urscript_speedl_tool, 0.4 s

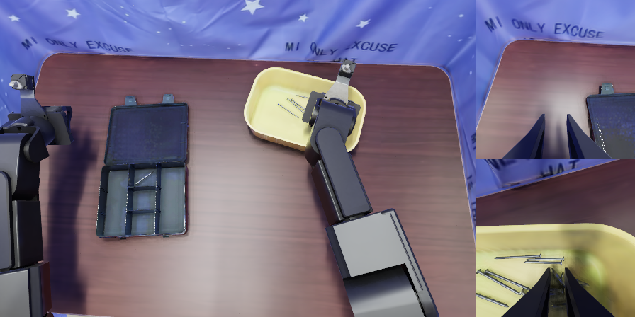R 183 693 348, 20 81 55, 94 1 -34, 15. L -390 622 315, -1 66 75, 100 1 0, 23. Camera 723, -3 95 31, 100 4 0

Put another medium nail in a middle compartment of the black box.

speedl(in_tool([-0.001, 0.003, 0.017, 0.00, 0.00, 0.00]), a=5) # right
rq_move(214) # right
speedl(in_tool([0.000, 0.000, 0.000, 0.00, 0.00, 0.00]), a=5) # left
rq_move(196) # left
